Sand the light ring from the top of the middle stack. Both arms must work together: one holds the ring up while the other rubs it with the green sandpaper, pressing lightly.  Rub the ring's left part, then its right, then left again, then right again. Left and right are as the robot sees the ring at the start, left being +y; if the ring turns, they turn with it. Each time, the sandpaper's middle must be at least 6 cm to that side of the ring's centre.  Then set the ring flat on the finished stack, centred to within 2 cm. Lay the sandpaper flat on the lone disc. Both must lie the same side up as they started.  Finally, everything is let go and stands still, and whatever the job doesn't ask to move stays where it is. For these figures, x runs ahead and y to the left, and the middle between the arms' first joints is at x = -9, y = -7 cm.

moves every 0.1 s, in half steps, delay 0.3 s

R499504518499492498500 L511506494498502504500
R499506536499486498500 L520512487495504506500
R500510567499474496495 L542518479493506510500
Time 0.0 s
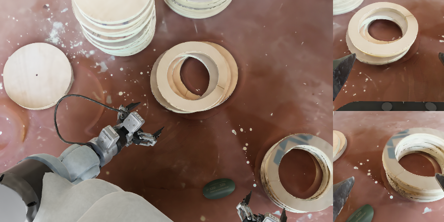C578 R575804253538558572588502452102e512731121 L493805314558558557570500428102e384730216

R497514590498464494495 L554526472492510516500e515542544
R499514600500460493494 L565526467491510514500e519548553
R498514598500460493500 L564528465491512514500
R496518592498462494495 L563532461489512516500
R494518589498462494500 L563532464490510517500
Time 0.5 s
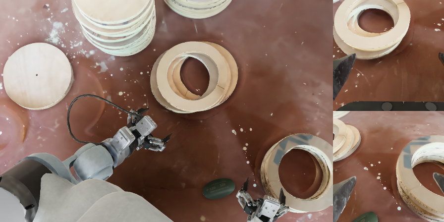C578 R574807267523558578596500471097e525739126 L501811309554567550566503425102e387737221

R491518586498462491494 L564530462490510517495e499542700
R492518583498462491500 L563530461489512518495e495526792
R485516578498460494494 L553542458490518527494e531516798
R486516575498462494500 L553548451490520530500e579514745
R481518569497462492495 L555546454492520526500e606512683
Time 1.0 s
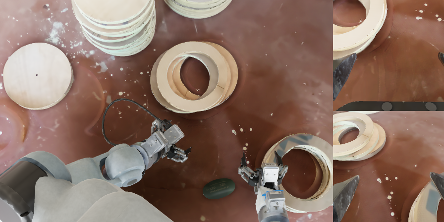C578 R571811289498558581600494506091e549750142 L516818300549578539561502421100e396748240

R475518563497462492500 L561536462494518522500
R470518557498462494495 L561538455491514522500
R466518552498462494500 L565538450490514520500
R467524549498462494495 L561550445489516523495e639500567
R468528548498464494500 L560560440489516526495e650492555
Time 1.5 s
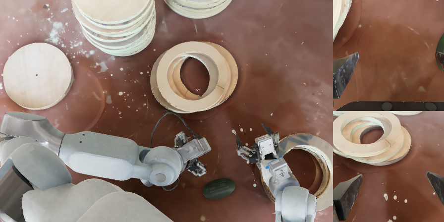C578 R564815306473561575591490540084e567753162 L529828287535591524549504413095e414752287

R475534541498470494500 L559566442492516526495
R479534535498474494500 L555570440491516524500
R487532522498482497500 L538564447491512522500e620482508
R492526516499490498500 L528554464495508516500e601478505
R498520507 L516540481498506511500
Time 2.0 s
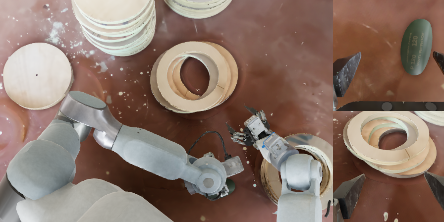C578 R555821318454563563573486567079e574754182 L545842269518598508537501407090e447753299

R498514504499496498500 L508528487500504507500
R500506503 L501514494
L499504496e518488511
Le512486513
L502500503
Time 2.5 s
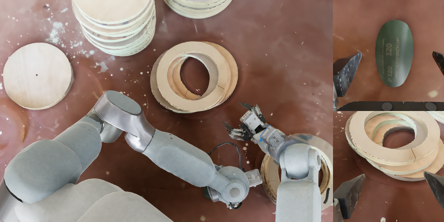C578 R553826320451564559568486572079e575754190 L550852261508600503531501405090e466750298

hold
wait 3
L501506502
L504512502498502501500
L505514506500502500494e527476520
L504514509500502500494e533470525
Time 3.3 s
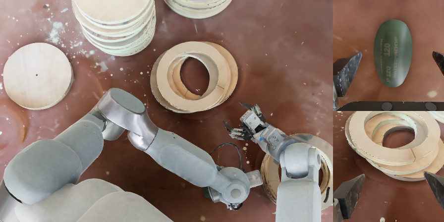C578 R553826321451564559568486572079e575754191 L550852260507600503531501405090e469749300

L506512515503504500493
L504514512
L502514503501502502487e528478511
L500516503501502502488e531474515
L503510510504502499492
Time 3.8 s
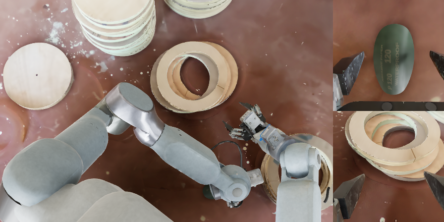C578 R553826321451564559568486572079e575754191 L551855261507600502529500404083e473745302

L498512507
L498512501
L497510500e519484509
L498508501e521480512
L502504509
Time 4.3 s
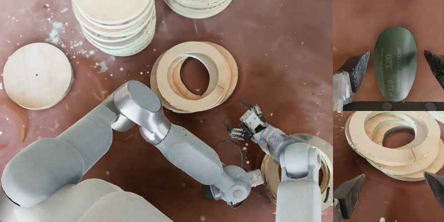C578 R553826321451564559568486572079e575754191 L552858261507600503528501404071e478742303

L499504506
L498504501
L500504500
L500504500e514488505
L500504500e514486505
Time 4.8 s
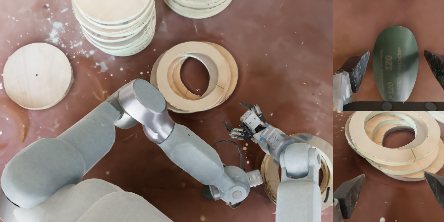C578 R553826321451564559568486572079e575754191 L551860261507600503528501404071e480740304

L502504506
L500506503
L500500500
hold
L498498501
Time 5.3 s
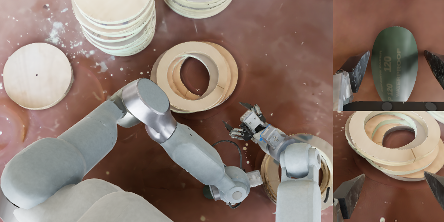C578 R553826321451564559568486572079e575754191 L552860261507600503528501404071e482738305

hold
L498498501
L498496504
L498496504500500500460
L500498503500500500460
L500500503500500500460
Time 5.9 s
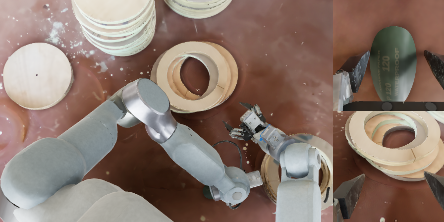C578 R553826321451564559568486572079e575753191 L552860261507600502528500404071e482738305

L500500503500500500460
L500500503500500500460
L500500503500500500460
hold
hold
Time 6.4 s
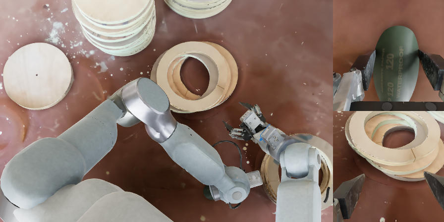C578 R553826321451564559568486572079e575753191 L552860261507600502528500404055e482738305

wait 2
L492482499
L482464496500498500490
L451448501500492500490
L423440507500490500490
L403448517499488498490
L404454519499488498490
R484502505 L399462525497486500490
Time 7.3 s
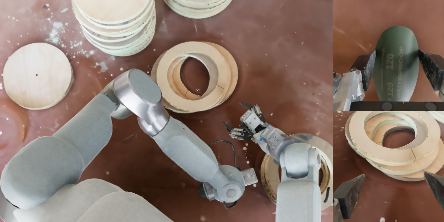C578 R553826321451564559568486572079e575754191 L544853263506600504532502405055e475736311

R470504510 L400466527497486500490
R438506521 L399466535500486500490
R419508525 L402464535500486500490e385476520
R406508527 L403464540500486500490e378472513
R407510526 L404464539497484500490
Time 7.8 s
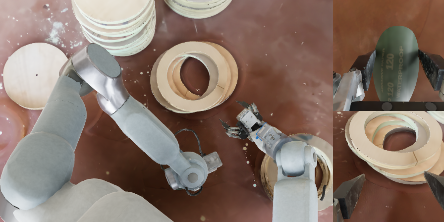C578 R550826323451565559568485572079e573754192 L519843271506600504544501410055e451730323

R409512525 L408462541497484500490
R408514523 L409462545500484500490
R410518519 L410462547500484500490
R410522517e472508526 L410462547499484498490e386436480
R425520513497500502500e482502523 L425466540500488500490e402446475
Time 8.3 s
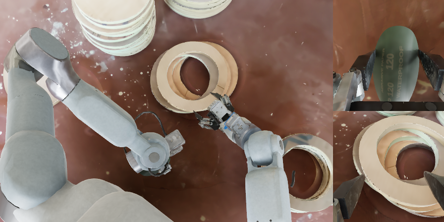C578 R528829330451564559568485572079e564759198 L494835283505600505556501417055e423719326

R440516510 L439472528500490500490
R464510509 L464482519499494498490
R475508503 L472490513500494500490
R490508500e507496502 L492494506
R496504498e511496502
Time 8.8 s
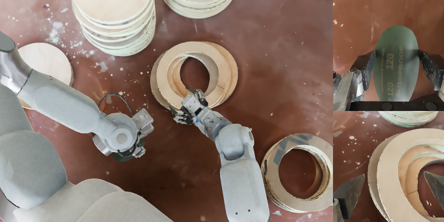C578 R510832334450564558568486572079e558760203 L476827294505600506565501424055e401706323

R503502498
R504502499
hold
hold
R498510504500502500493
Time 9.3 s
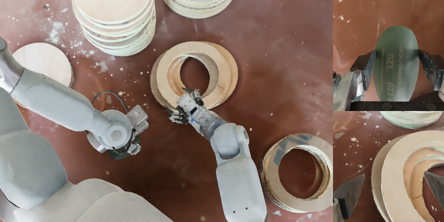C578 R507833335450564558567487573079e557760205 L473826295505600506566501425055e398703322

R496520511500502500493
R486534515500500500488
R486542518500500500492
R491542512500500500491e501492532
R498536507499500498495e510490527
R501526502499498498495
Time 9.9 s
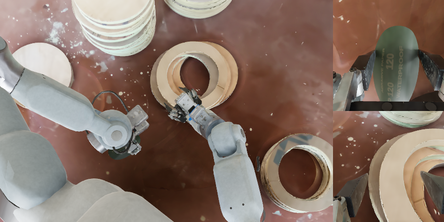C578 R506837337450564559568486572069e556760208 L473826295505600506566501425055e398703322

R498514501
R498506501500500500460
R498502501500500500460
R496500501500500500460
R498500501500500500461
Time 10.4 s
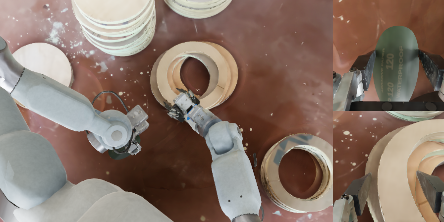C578 R505844339450564559568486572056e555759212 L473826295505600506566501425055e398703322

R498500501500500500461
R498500501500500500461
hold
hold
hold
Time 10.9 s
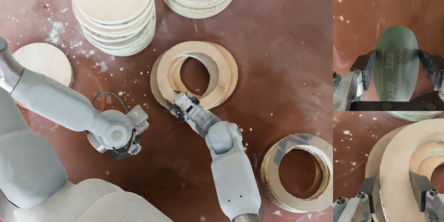C578 R505844339450564559568487572039e556759212 L473826295505600506566501425055e398703322

hold
R498486501 L499496498
R498472501 L497490500
R498446494 L497484502
R496426491 L494482505
R489432456504504502490e538500434 L494482512500502500490
R485446419504508502490e537502403 L494484519
R479472391501506502490 L506480555
R471474394502504503490 L514478586499502498490
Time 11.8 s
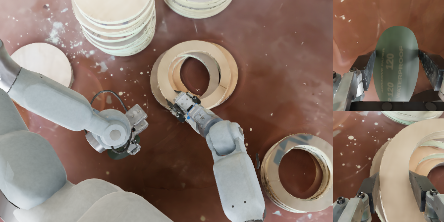C578 R506835336452565559569487571039e559759206 L473823295505600506566501425055e396701321

R477476415502504503490 L527478614
R482482426501504502490 L531482616
R488484444 L550486608503500500490
R490486453503504500490 L562490601
R493490468 L577494590502502499490
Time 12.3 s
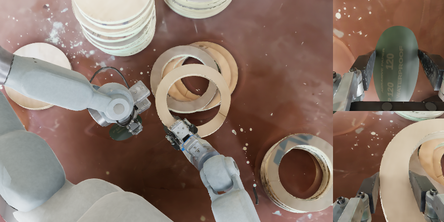C578 R503830313455565562573487567039e564759184 L476818311505600504565500424055e395696322

R491492474 L580498585
R495492484 L589506573
R496492485501502502490 L592512567502500499490e602494544
R497492490 L576520546e595490537
R498492494 L558522534
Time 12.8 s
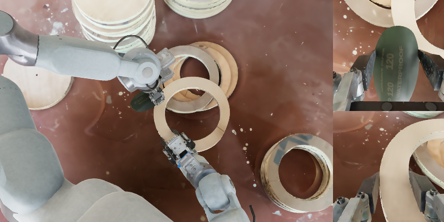C578 R501829303457565563575487565039e564758174 L494817332506600504564500423055e408699329

R500492500 L536520515
R501494502 L524516509501500502490
R501494502 L508510504e527486510
R501494502 L501504502e516482508
R498494501 L496500505
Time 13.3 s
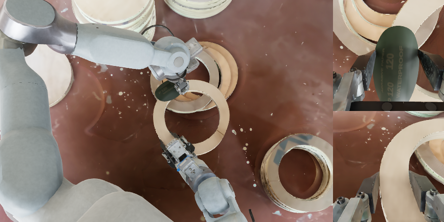C578 R501829301457565563575487565039e564757171 L510821340506600505563500422055e426700335

hold
hold
hold
hold
hold
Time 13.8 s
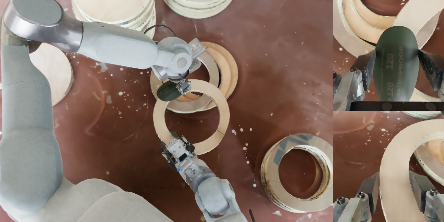C578 R501828301457564564575487564039e564757171 L511822340505600505563501422055e429698336

hold
L506510501497506500490
L512522499496512498490
L508526501497512500490
L503524500498510501490e534480509
L500518503e537470513
L495510506
L479506498501482502490
L468504487500464503490e486490501
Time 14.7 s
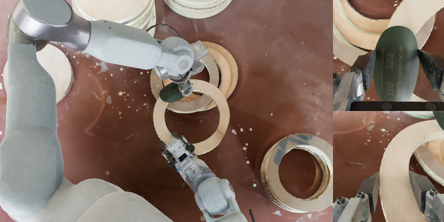C578 R501828301457564564575487564039e564757171 L514826340507600502556498418055e433698337

L461504477500458503490e479492498
L461504477501460502490
L463504470498458501490
L465504466498458501490
L472502466498458501490
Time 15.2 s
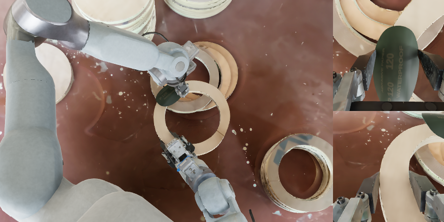C578 R501828301457564564575487564039e564757171 L508827338505600505575499434055e433695337

L473502463498458501490
L486494478500480500490
L496486491498500501490e481506494
L522488523500538500490e503502500
L543496545500568497490
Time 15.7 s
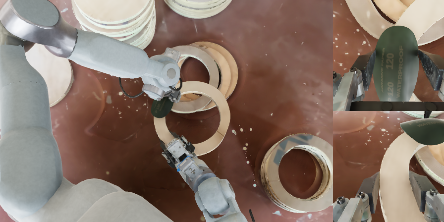C578 R501828301457564564575487564039e564757171 L501828331503600506594499465055e427697336

L556500553500576497490
L558504552502576499490
L535510531501546502490
L509514516501514502490
L482512496501486502490e512482506
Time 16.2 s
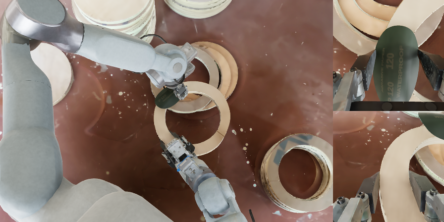C578 R501828301457564564575487564039e564757171 L510827337507600503567498426055e431697337

L466508485500466503490e495480504
L459502481501460504490
L459504478500458503490
L463504470498458501490
L465504466498458501490
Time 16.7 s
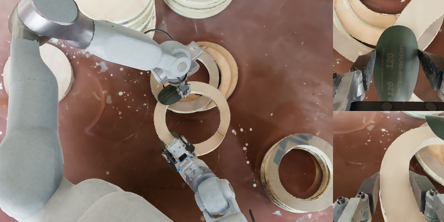C578 R501828301457564564575487564039e564757171 L510829339506600504570499428055e436695338

L466504461498460501490
L467504459498460501490
L485488474498476501490
L504472489497494502490
L549462506500498500490e516512501
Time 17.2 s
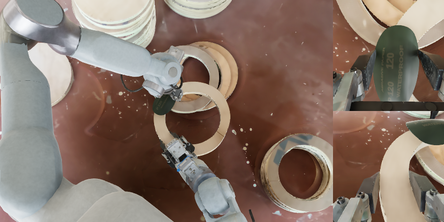C578 R501828301457564563575487564039e564757171 L503829333504600506592499461055e429697336

L585462514e541524502
L611472495499496498490
L616478489500492500490
L611484475500492500490e580550491
L603488468502492499490e569560482
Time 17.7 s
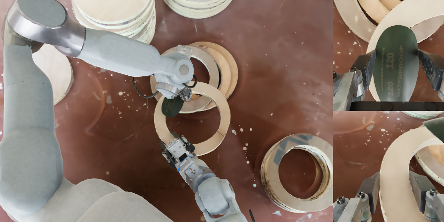C578 R501828301457564564575487564039e564757171 L512822331502600505595499468055e433700336

L591498455499492498490
L583498451499494498490
L565500460500494500490e554544475
L554502465498494501490e543546473
L534506472
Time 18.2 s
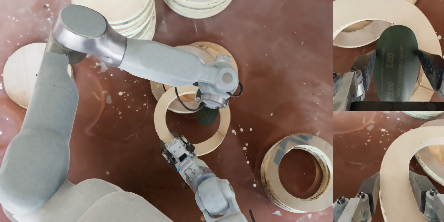C578 R501828301457564564575487564039e564757171 L538819323503600505597499474055e452710334

L523506483
L506504495
hold
hold
hold
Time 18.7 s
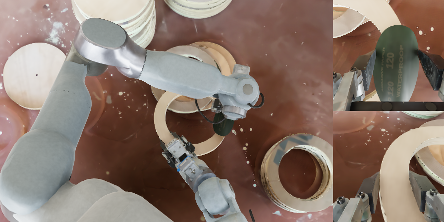C578 R501828301457564564575487564039e564757171 L549820316502600505597499477055e461716330

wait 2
L500518497492498499490
L504536495483498497490
L501536502489496498490
L500526507497492500490e490536483
L503516500e491536482
L501514492
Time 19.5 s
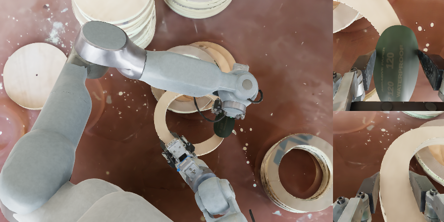C578 R501828301457564564575487564039e564757171 L549824316503600498598497478054e461718329

L501506477499518498490
R500498503 L499504461499536496490
R500496503 L498502450499544496490
R500496503 L494502448499546496490e492506499
L489500451499546496490e487504500
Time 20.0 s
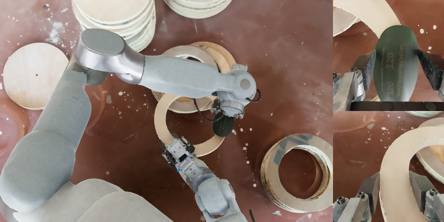C578 R501829301457565563575487564039e564757171 L549827315504600499596496473054e460723327

L484500452498542497490
L481500454499542496490
L481500457501544494490
L487494475499524498490
L496486491
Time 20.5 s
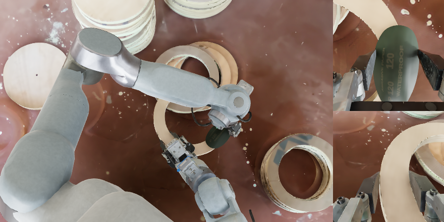C578 R501828301457564564575487564039e564757171 L547827304507600497578493438054e458722327

L514490532500464503490
L526498558499432506490e517508493
L524508572499420508490e518518487
L516512575499420508490
L507514547498450504490
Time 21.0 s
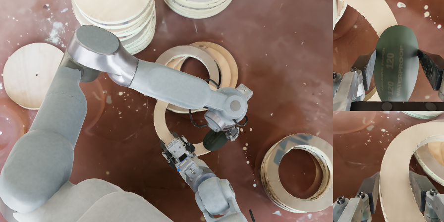C578 R501828301457564564575487564039e564757171 L546826304507600496580493441054e457722328

L503516518498482501490
L501510482499514498490
L501504464500536497490
L497500452499544496490e492504499
L493498453499544496490e488504501
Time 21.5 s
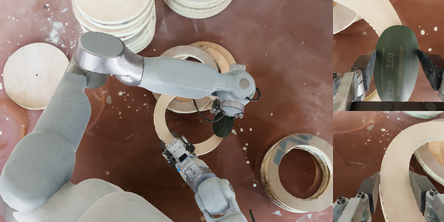C578 R501828301457564563575487564039e564757171 L549828316503600498598496479054e459725325

L488500454499544496490
L487500455501544494490
L483498457501544494490
L479498458499544496490
L489484481499526498490
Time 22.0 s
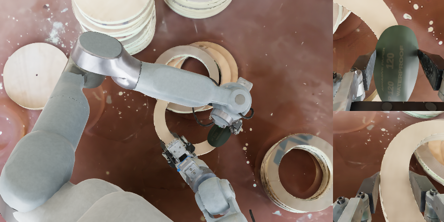C578 R501828301457564564575487564039e564757171 L548829306506600497583493444054e458725326

L496468505500508500490
L501464544e496456525
L497468570500504500490e491446529
L471480596502506499490
L453488602502506499490
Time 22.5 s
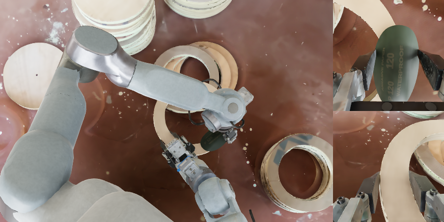C578 R501828301457564564575487564039e564757171 L545825302508600495568492427054e455721328

L427500594501506502490
L422500583500506500490e442444523
L412506573500506500490e451422524
L410504569501508502490
L418506553501506502490
